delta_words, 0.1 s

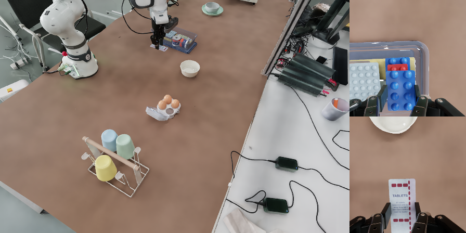R -62 716 1038, 1 100 0, -47 0 -88, 43. L -61 767 1339, -4 100 4, -86 -5 51, 46. Camera 848, 3 81 59, 100 -4 0

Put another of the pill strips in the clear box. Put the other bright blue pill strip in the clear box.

R right 20 down 7 away 23 tipleft 1 close 40 L left 2 down 7 near 14 tipnear 2 ccw 1 tipright 2 close 40
